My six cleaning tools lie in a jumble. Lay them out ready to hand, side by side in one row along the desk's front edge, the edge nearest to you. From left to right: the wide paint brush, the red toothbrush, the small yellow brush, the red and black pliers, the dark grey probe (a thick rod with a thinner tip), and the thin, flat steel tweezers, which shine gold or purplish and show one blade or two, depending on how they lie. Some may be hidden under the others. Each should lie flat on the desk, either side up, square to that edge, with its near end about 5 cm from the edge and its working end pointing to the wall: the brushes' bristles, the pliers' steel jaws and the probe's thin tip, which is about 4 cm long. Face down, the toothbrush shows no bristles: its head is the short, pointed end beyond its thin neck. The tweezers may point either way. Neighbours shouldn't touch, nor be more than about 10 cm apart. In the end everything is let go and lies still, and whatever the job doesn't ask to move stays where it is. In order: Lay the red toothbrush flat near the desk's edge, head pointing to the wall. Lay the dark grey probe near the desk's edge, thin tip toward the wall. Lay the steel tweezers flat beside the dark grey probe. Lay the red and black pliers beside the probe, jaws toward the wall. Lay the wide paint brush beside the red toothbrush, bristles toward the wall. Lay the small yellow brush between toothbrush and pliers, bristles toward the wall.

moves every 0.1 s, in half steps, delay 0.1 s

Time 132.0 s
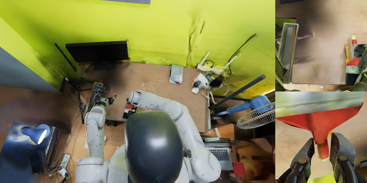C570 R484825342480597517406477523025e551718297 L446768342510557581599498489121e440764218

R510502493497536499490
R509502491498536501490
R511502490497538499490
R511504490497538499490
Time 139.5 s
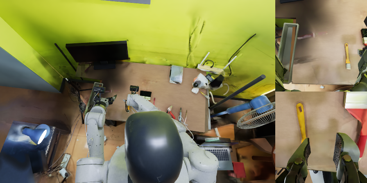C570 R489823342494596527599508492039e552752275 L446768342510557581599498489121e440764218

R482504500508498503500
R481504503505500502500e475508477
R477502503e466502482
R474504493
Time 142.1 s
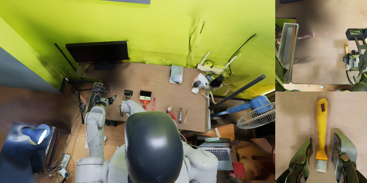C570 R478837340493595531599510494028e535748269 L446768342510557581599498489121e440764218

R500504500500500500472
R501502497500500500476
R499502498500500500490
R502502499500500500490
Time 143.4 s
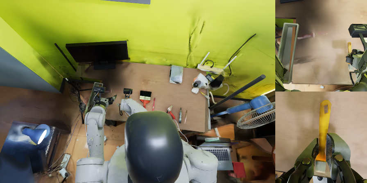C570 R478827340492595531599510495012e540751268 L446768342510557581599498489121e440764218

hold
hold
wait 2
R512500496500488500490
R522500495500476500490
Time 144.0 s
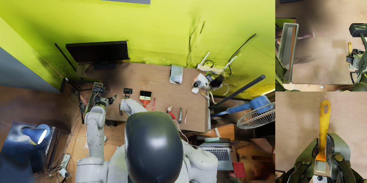C570 R478827339491595530599510498012e543753268 L446768342510557581599498489121e440764218

R535502498501468497490
R536502495503462496490
R534500496504460498490
R534502496502462499490
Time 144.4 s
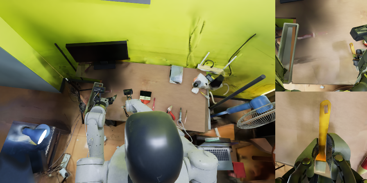C570 R483827338483595528596509525012e553756269 L446768342510557581599498489121e440764218

R535502498501462497490
R534500496501462497490
R535498498504462498490
R535498498504462498490
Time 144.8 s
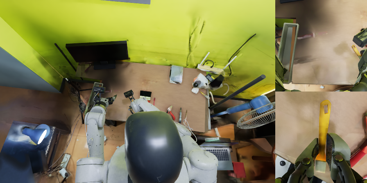C570 R489827336477595522585508552012e563757271 L446768342510557581599498489121e440764218

R534500496502462499490
R532498497502462499490
R535498498502462499490
R533498499502462499490
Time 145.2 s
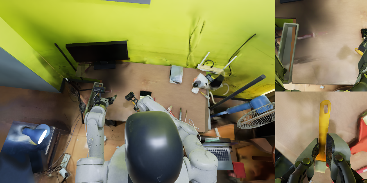C570 R495827334471595515566508575012e572756272 L446768342510557581599498489121e440764218

R533498499504464498490e530494505
R532498497504462498490e530494505
R531498495502462499490
R533498499502464499490
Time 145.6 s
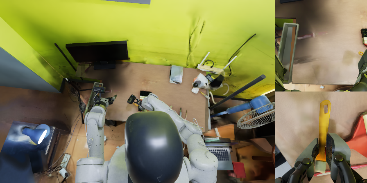C570 R501827332469595508541506591012e578755274 L446768342510557581599498489121e440764218

R531498500503462501490
R531498500503462501490
R533498499502464499490
R532498497502462499490
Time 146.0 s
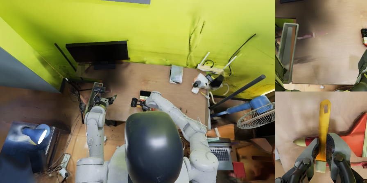C570 R507827330467594499513505599012e583752276 L446768342510557581599498489121e440764218

R532498497502462499490
R533500499502464499490
R533500499503462501490
R532498497503462501490
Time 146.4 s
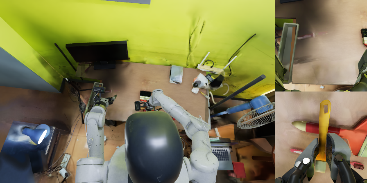C570 R513827329468594491484504599012e587747280 L446768342510557581599498489121e440764218

R534498496502464499490e525442545
R532498497500462500490e527406570
R548500507504460495490
R550498510506460495490
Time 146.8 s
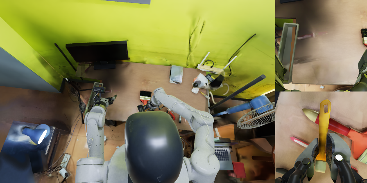C570 R518827326469593482457503590012e589735288 L446768342510557581599498489121e440764218

R542498503503460496490e486420548
R538496503503460496490
R535496502504460498490
R530498498502460499490
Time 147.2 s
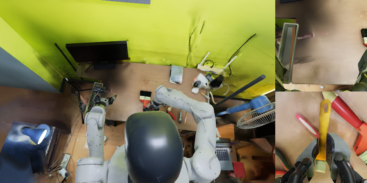C570 R526827325476594475432502573011e587722296 L446768342510557581599498489121e440764218

R529500496502462499490e472458521
R527500495502462499490e468456521
R534502501503458496490
R529502499502460499490
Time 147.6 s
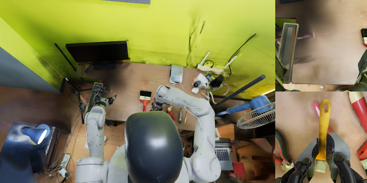C570 R532827324484594470414501551011e583716299 L446768342510557581599498489121e440764218

R526504498500462500490
R523506497500462500490
R521508498502460499490
R519510497501460502490
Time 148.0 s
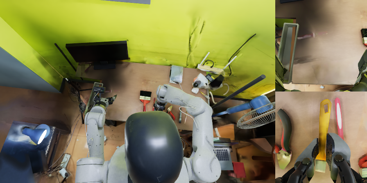C570 R538829322492594467403500524011e578714300 L446768342510557581599498489121e440764218

R513512498500468500490
R511516499500476500490
R502520499500488500490
R502518499
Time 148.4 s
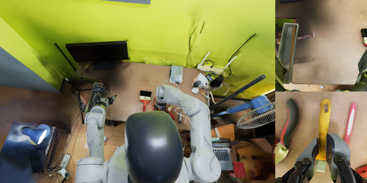C570 R540832323498594466400500506011e575715300 L446768342510557581599498489121e440764218

R497514499
R497514499
R497514499
R496514497
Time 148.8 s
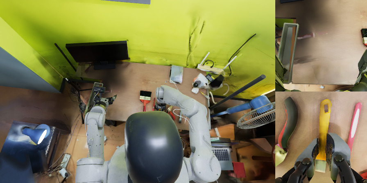C570 R540835322498594466400500507011e573718300 L446768342510557581599498489121e440764218

R497510499
R497504499500498500515
R497500499500498500515
R497500499500500500512
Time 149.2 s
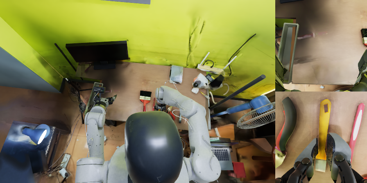C570 R540836322498594466400500506023e572719299 L446768342510557581599498489121e440764218

hold
hold
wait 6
R500480500
R500460500
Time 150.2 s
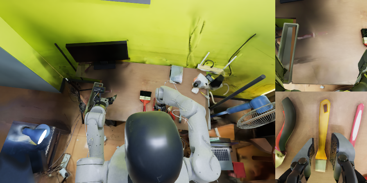C570 R540835321498594466400500506025e574717300 L446768342510557581599498489121e440764218

R502428504501502502506
R501408502501504502506
R501396502501506502521
R499394498503508501518
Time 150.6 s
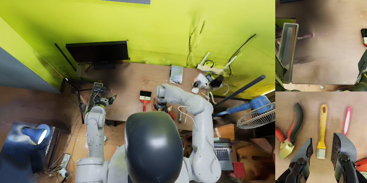C570 R540819321498594465400500508038e580705301 L446768342510557581599498489121e440764218

R500396496503508501528
R498396492501506502519
R499414494501504502528
R498432496501502502519
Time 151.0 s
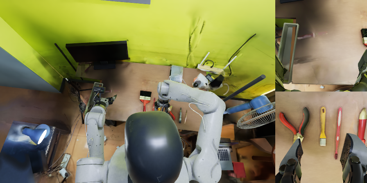C570 R539800319496594466401500513073e587691300 L446768342510557581599498489121e440764218

R501454497501500502528
R500466500501500502519
R500482500500502500510e494474496
R498492501e491482500
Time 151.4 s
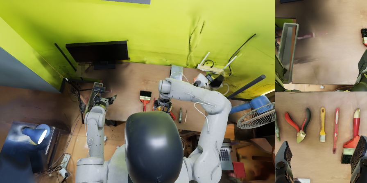C570 R539793318494594466401499514100e589685299 L446768342510557581599498489121e440764218

R504498503
hold
hold
hold
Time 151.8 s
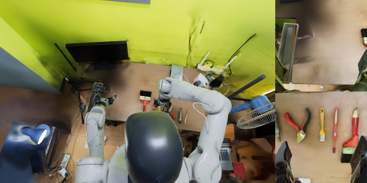C570 R539792318495594466401500514100e589684299 L446768342510557581599498489121e440764218

hold
hold
hold
hold
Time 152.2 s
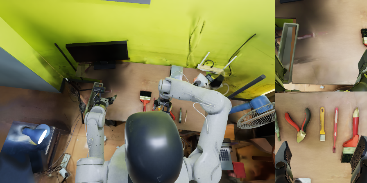C570 R539792318495594466401500514100e589684299 L446768342510557581599498489121e440764218

hold
hold
hold
hold
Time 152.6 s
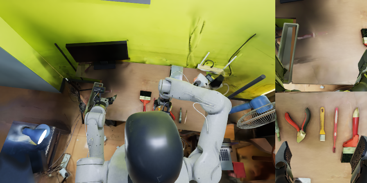C570 R539792318495594466401500514100e589684299 L446768342510557581599498489121e440764218

hold
hold
hold
hold
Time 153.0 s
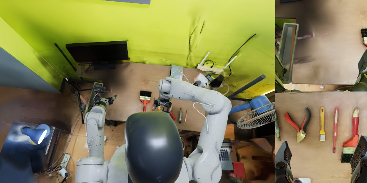C570 R539792318495594466401500514100e589684299 L446768342510557581599498489121e440764218

done
